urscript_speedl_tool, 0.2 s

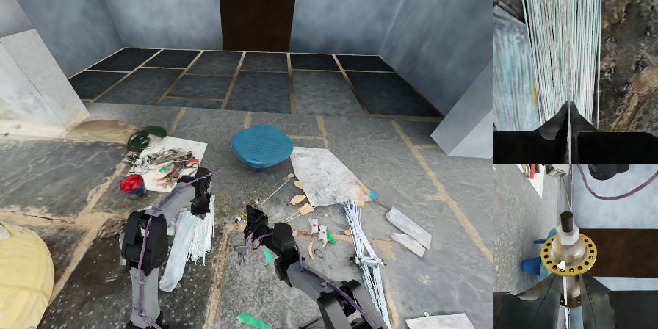R 2 656 406, -74 5 67, -2 -100 5, 17. L -199 800 462, -2 98 22, 100 1 2, 1. Camera 876, 0 71 70, 100 0 0

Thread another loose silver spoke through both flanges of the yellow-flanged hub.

speedl(in_tool([0.000, 0.000, 0.000, 0.00, 0.00, 0.00]), a=5) # right
rq_move(255) # right
speedl(in_tool([-0.034, 0.012, -0.108, -0.07, 0.04, 0.23]), a=5) # left
rq_move(255) # left
